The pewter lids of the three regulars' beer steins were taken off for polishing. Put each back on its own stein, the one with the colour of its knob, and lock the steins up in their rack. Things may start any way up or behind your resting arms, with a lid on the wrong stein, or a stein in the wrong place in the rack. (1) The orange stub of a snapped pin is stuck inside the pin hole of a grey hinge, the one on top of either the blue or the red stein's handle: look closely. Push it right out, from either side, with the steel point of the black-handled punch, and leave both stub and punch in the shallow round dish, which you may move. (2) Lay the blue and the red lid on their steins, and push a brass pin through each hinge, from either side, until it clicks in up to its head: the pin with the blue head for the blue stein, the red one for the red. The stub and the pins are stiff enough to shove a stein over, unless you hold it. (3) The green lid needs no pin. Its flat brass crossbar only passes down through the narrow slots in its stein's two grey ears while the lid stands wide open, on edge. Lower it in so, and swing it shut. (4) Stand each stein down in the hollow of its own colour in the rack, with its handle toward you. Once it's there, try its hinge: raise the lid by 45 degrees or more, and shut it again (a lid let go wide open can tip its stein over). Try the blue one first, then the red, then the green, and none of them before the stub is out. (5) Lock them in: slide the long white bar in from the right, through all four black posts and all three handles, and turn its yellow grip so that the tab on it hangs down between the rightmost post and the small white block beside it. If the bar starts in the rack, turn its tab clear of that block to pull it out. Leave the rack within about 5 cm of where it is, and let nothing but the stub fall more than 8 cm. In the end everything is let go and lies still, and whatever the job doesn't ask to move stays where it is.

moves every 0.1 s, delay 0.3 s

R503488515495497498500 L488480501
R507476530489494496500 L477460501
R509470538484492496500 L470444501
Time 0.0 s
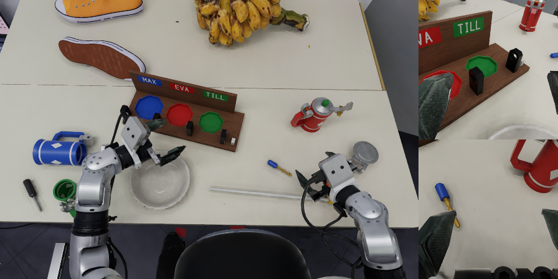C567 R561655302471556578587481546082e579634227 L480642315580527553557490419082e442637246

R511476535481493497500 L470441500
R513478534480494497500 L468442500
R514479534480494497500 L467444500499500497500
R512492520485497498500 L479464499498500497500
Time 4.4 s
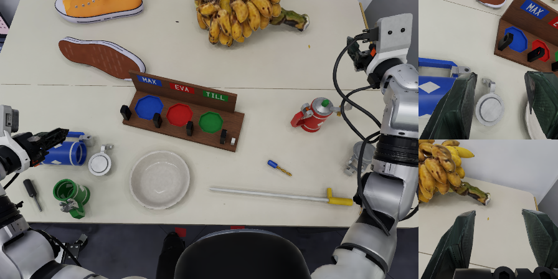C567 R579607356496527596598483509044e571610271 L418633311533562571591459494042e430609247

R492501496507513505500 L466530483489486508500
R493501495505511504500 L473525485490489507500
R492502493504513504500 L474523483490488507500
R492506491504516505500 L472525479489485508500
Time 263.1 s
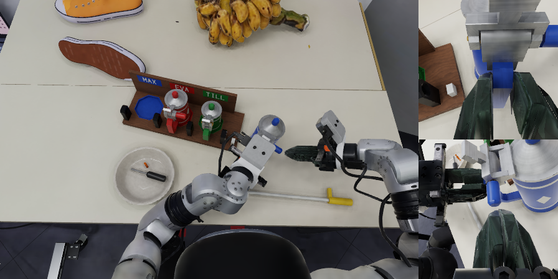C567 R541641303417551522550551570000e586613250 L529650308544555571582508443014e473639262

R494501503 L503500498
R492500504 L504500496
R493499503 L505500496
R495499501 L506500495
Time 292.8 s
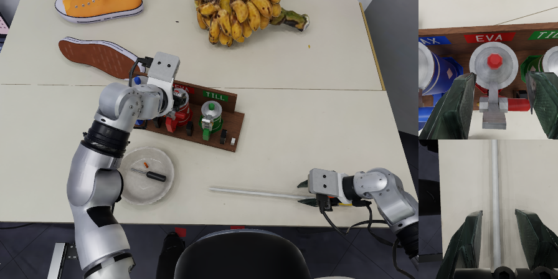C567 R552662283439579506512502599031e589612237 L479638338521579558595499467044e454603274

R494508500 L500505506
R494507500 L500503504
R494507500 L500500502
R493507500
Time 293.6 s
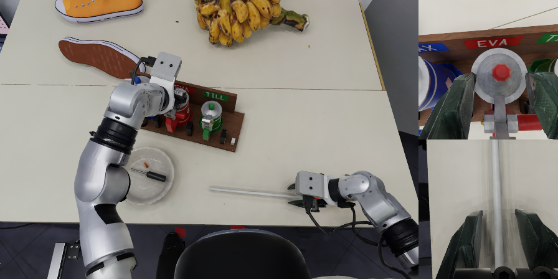C567 R548668283440580506512502599031e588616238 L479641341521579558594499467044e457603275

L500500500500500500486
L500500500500500500486
L500500500500500500486
R498500499500500500468
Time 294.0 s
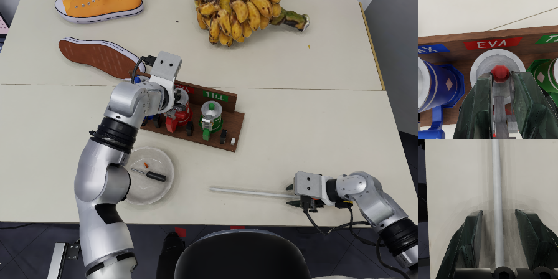C567 R548669283440580506512502599031e588617238 L479640341521579558594499466015e457603275

R499500500500500500468
R499500500500500500483
R500500500500500500493
R500500500500500500493
R500500500500500500493
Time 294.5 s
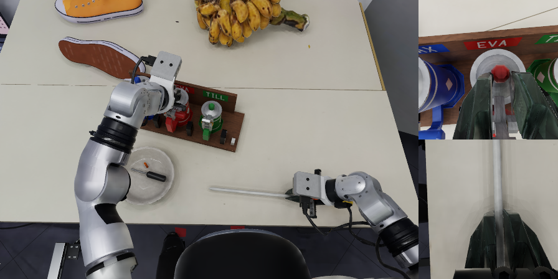C567 R547669283440580506512502599007e588617238 L479640341521579558594499466015e456603275

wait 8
L500496499508500496490
L499492498516500493490
L502489496521501491490
L503487495522502491490
L504486495523502490490
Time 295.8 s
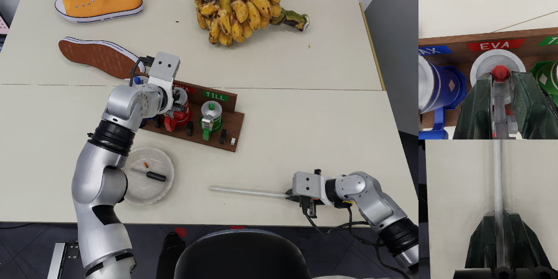C567 R547669283440580506512502599007e588617238 L478640341522575562594500467015e454605273

L503485495523501490490
L502485495523501491490
L501486494523501491490
L499487494523501491490
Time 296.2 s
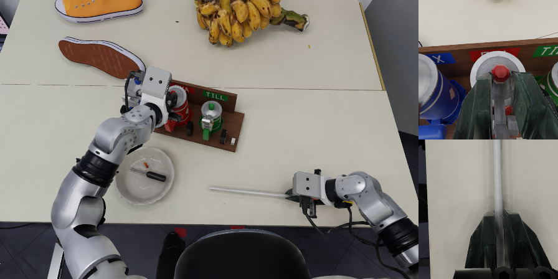C567 R547669283440580506512502599007e588617238 L478637339530551581594499466015e443616264

L498487493523501491490
L499490495516501494490
L499491495515501494490
L498491495517500493490
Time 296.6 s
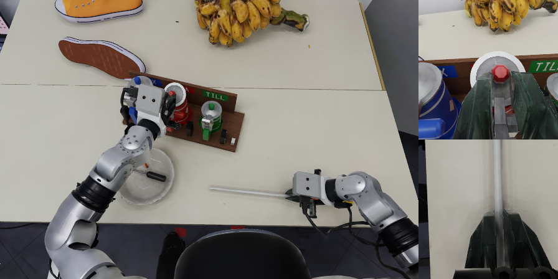C567 R547669283440580506512502599007e588617238 L477635337533525591594499466015e439624256

L497491495515500494490
L497492495516500495490
L496492494518500494490
L496493494516500495490
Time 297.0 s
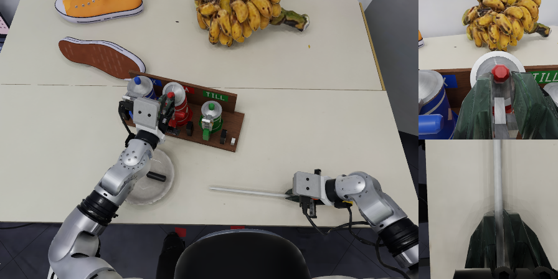C567 R547669283440580506512502599007e588617238 L477634335534507594594498466015e439630251

L496494496509500498490
L497496498504500500490
L498498499
L497498499
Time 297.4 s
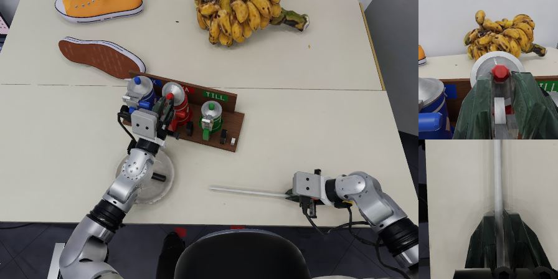C567 R547669283440580506512502599007e588617238 L476632334535490593594499465015e441634249

L498498499
L499498499
L499498499
L500498499
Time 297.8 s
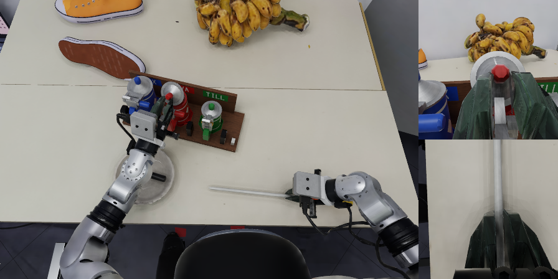C567 R547669283440580506512502599007e588617238 L476632334535490593594499465015e441634249

L501498499
hold
hold
hold
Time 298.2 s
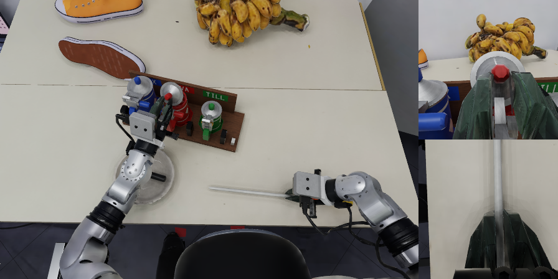C567 R547669283440580506512502599007e588617238 L476632334534490593594499465015e441634248

hold
L500501503493500503490
L502503506486500506490
L503505508480499507490
L505508507478500506490
L504511506477500507490
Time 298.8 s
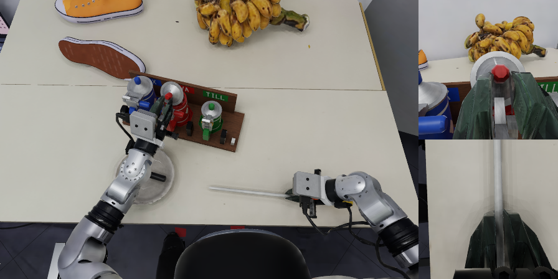C567 R547669283440580506512502599007e588617238 L476632334535496594594502465015e440632250

L503513506476499507490
L503514505476499508490
L501516505476499508490
L499518504475499508490
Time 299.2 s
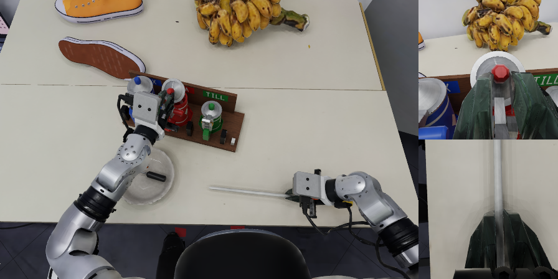C567 R547669283440580506512502599007e588617238 L478632337534521592594501465015e439624255

L500518503475499508490
L499516501482499505490
L498516500483499506490
L499514501481499507490
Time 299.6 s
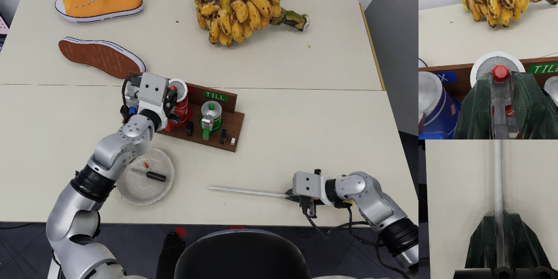C567 R547669283440580506512502599007e588617238 L479634340531546583594500465015e442617263

L500512500484500505490
L498515499483499505490
L499514499481499506490
L498512499485499506490
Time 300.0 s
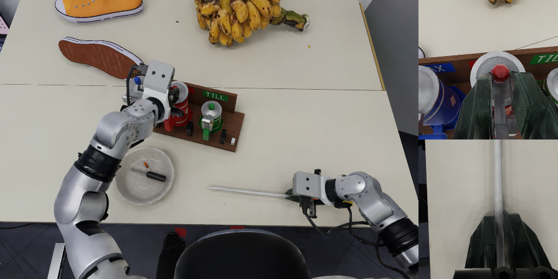C567 R547669283440580506512502599007e588617238 L479636341527561574594500465015e447611269

L493510498491498504490
L494507498496499502490
L498502499498500501530
L499501500499500501530
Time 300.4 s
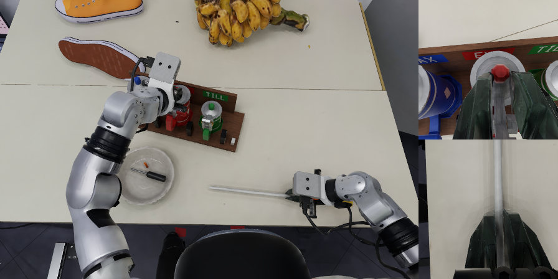C567 R547669283440580506512502599007e588617238 L479639341525573564594499466015e452607273

L500500500499500501523
L499501499499500501505
hold
hold
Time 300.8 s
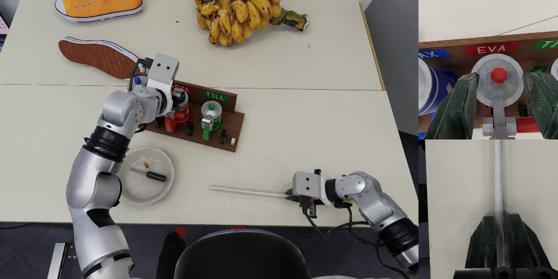C567 R547669283440580506512502599007e588617238 L479639341524573563594499466041e452606273

hold
hold
hold
hold
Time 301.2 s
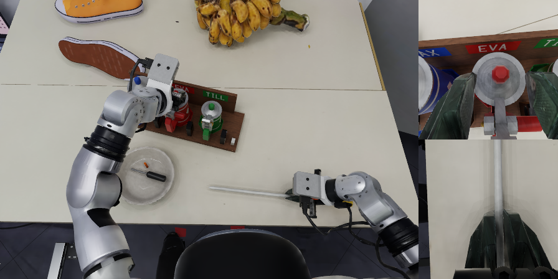C567 R547669283440580506512502599007e588617238 L479640341524574563594499466043e452606273

hold
L498491492
L495482485
L513483485499497498500
L532491489497496497500
L530497493497496497500
L525501495497492499500
L526503496497490501500
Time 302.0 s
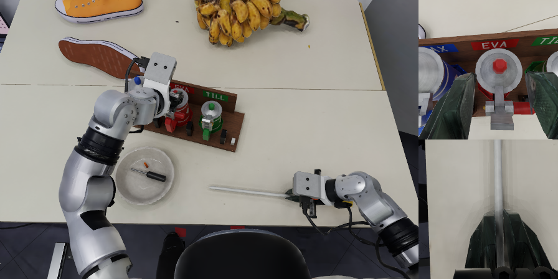C567 R547669283440580506512502599007e588617238 L483635337522574563595500468043e452606273

L530505495496491500500
L519505494497494500500e523514504
L513506491497498499500e516518501
L509506491
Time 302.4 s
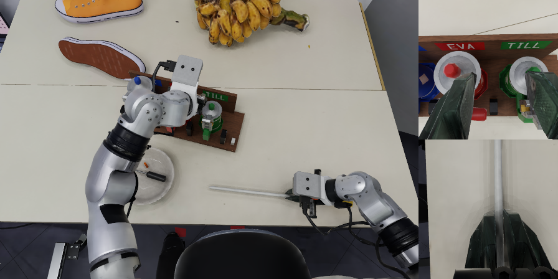C567 R547669283440580506512502599007e588617238 L493636336515577562597501476043e460609276

L504503493500500501500
L507503493
L509504492499503499500
L509505493499503499500
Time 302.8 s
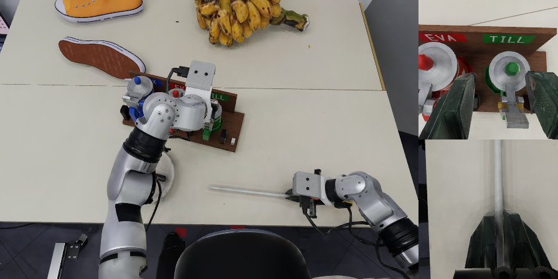C567 R547669283440580506512502599007e588617238 L497638333515578560597499477043e465613276

L508505493e509511498
L509505492498502499500e510511498
L505503495
hold
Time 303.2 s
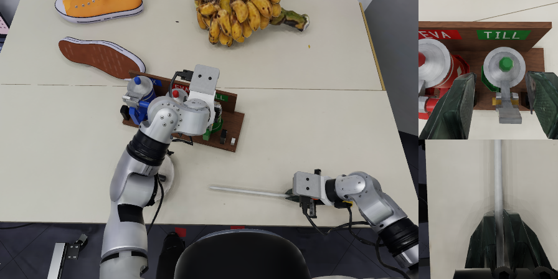C567 R547669283440580506512502599007e588617238 L499639331515578560597500476043e466615276

L500502499
L501502499
L501502499
L500502499
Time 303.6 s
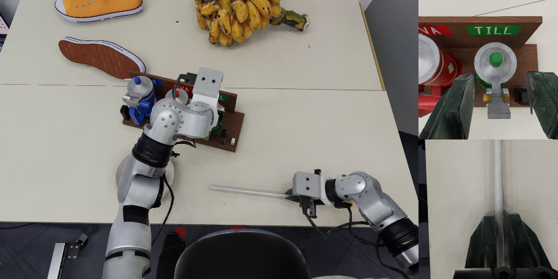C567 R547669283440580506512502599007e588617238 L500639330517579559597498474043e468617276

hold
hold
hold
hold
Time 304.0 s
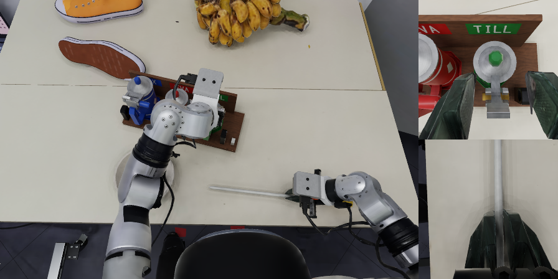C567 R547669283440580506512502599007e588617238 L500640330517579559597499474043e468617276

L501504504
L501507508501500501500
L500509510
L500507509
L500506507
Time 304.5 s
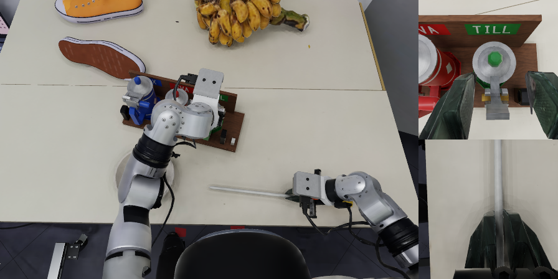C567 R547669283440580506512502599007e588617238 L501641330517579559597498474043e468617276

L501506506
L501505506
L501505507
L500503505
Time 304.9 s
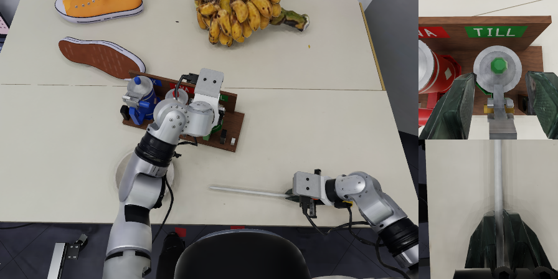C567 R547669283440580506512502599007e588617238 L501644333517579559597499474043e469617276

L500501504
L500500502
L500499502500499500460
L500499501501499500460
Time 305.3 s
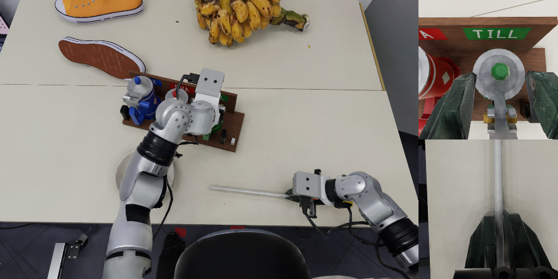C567 R547669283440580506512502599007e588617238 L501645334516579559597499474043e469616276

L500499501500499500471
L500499501501500500486
L500499501500500500486
L500499501500500500486
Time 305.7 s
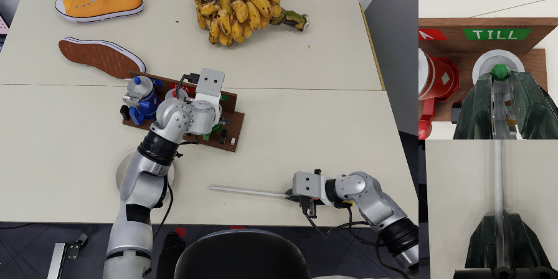C567 R547669283440580506512502599007e588617238 L501645334516579559597499475015e469616276

hold
hold
hold
hold
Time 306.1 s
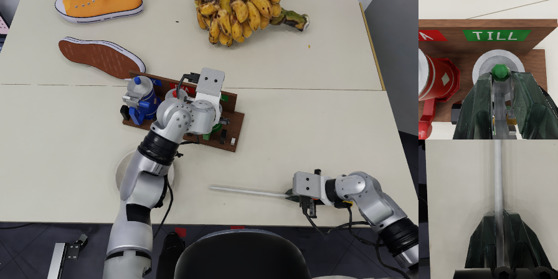C567 R547669283440580506512502599007e588617238 L501645334516579559597499475015e469616276

L499496499508500498490
L499493498515500496490
L500489498520500494490
L500488498520500494490
L500488498521500494490
L500488497522500494490
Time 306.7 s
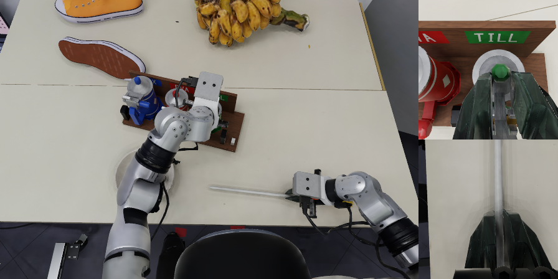C567 R547669283440580506512502599007e588617238 L501645334518572567597499475015e466621274

L500488496522500494490
L500488496522500494490
L500488496522500494490
L499488496522500493490
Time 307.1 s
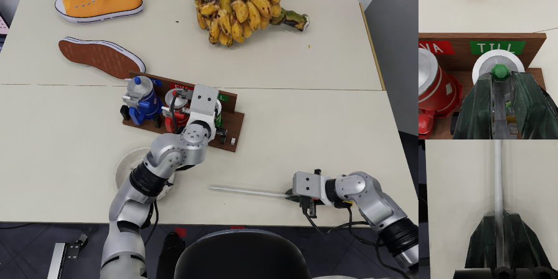C567 R547669283440580506512502599007e588617238 L500642333522550584597500475015e460631267

L499489495522501493490
L499489494522500494490
L499490493522500494490
L498491493522500494490
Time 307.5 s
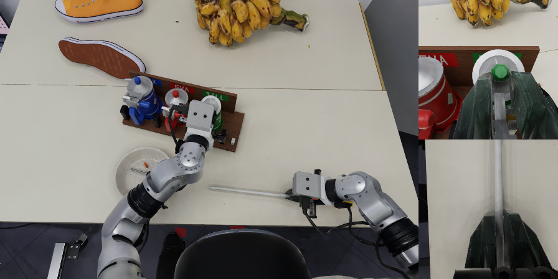C567 R547669283440580506512502599007e588617238 L500640331524527593597499475015e456637260

L497492493522500494490
L497493493522500494490
L499495494514500495490
L500497496507500497490
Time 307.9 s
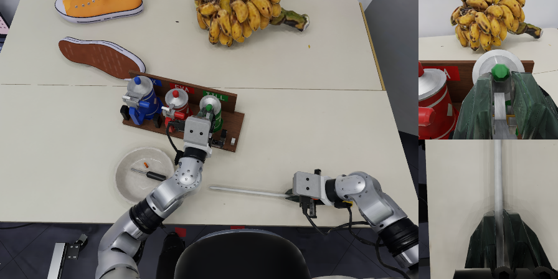C567 R547669283440580506512502599007e588617238 L499638330525505597597500475015e455642254

L500499497
L500501498
L500502498
L500502498
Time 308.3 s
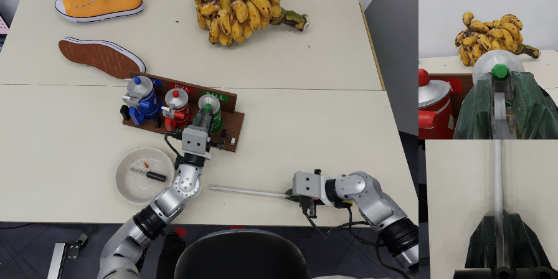C567 R547669283440580506512502599007e588617238 L499636328525488596597500475015e456644250

L499501498
hold
hold
hold
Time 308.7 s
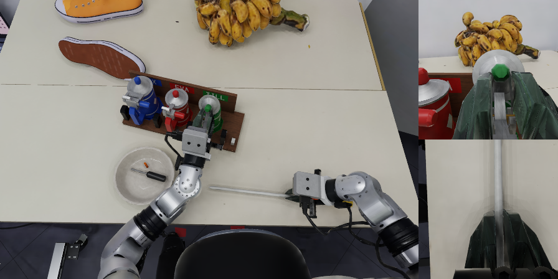C567 R547669283440580506512502599007e588617238 L499636328525488596597500475015e456644250

hold
L500501502493500503490
L501503505486500505490
L502505506480500505490
L502506506479500505490
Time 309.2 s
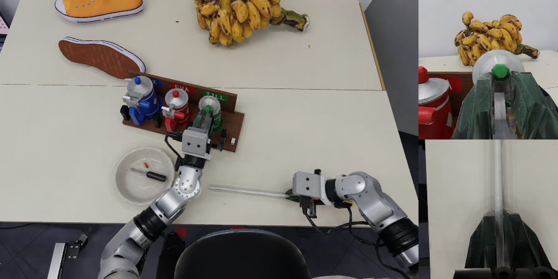C567 R547669283440580506512502599007e588617238 L499636328525490596597501475015e456643251

L501508505478500505490
L501508505478500505490
L501510504477500506490
L501512504476500507490
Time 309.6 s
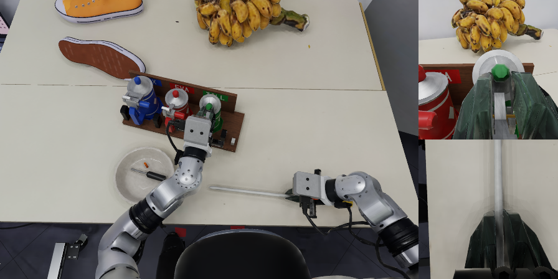C567 R547669283440580506512502599007e588617238 L500637330525512596597501475015e455640256

L500515504475500507490
L500518503475500507490
L499520501474500507490
L499522500474500507490
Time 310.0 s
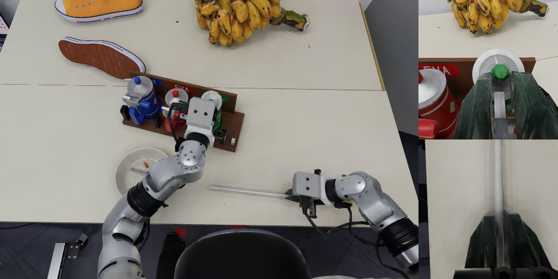C567 R547669283440580506512502599007e588617238 L500636333523535591597501475015e458633264

L499524498473501508490
L499526497472501508490
L499529494471502508490
L498531493471501508490
